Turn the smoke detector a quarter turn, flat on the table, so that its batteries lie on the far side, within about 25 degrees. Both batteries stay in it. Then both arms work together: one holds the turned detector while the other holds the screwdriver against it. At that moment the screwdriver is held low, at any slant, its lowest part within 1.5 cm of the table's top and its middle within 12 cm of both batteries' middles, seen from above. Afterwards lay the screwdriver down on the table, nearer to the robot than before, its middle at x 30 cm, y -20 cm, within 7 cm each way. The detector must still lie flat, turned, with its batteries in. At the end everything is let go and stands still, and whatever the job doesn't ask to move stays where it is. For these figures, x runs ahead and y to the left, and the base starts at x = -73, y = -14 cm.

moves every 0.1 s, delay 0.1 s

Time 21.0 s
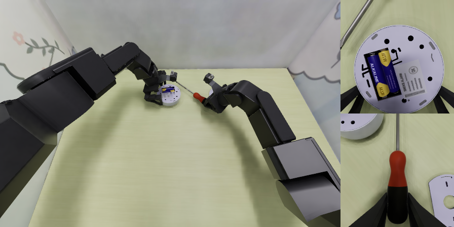C560 R540632338461585536568500573029e592596251 L494635350538592494485500401094e438558300

R489502490 L507500500
R491501490 L508499499
R491501490 L508499499
R490501490 L508499499
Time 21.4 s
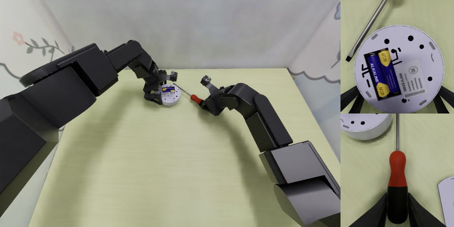C560 R537632336460585536568500574029e591598249 L494635350538592493483500401094e440556302

R490501489 L508499499
R492501491 L507499499
R494500493 L504499499
R494500494 L503499499
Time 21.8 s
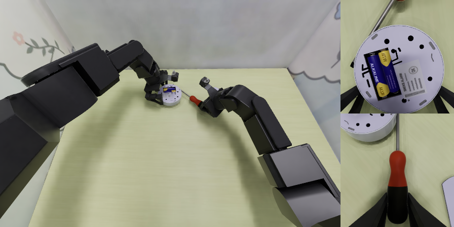C560 R536633335461585536568500573029e590598248 L495635350537593493482500402094e441556302

R494501494 L503499499
R493501494 L502500499
R494501494
R494501494 L502500500
